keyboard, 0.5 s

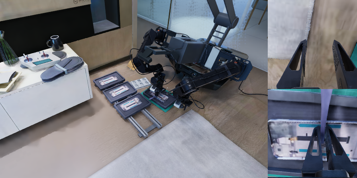R 189 976 1038, -15 97 -17, -74 0 67, 7. L 358 936 862, 0 100 0, -69 0 73, 33. Camera 1024, 0 66 75, 100 0 0

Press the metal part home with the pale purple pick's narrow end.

R> a1 f1 w2 x7
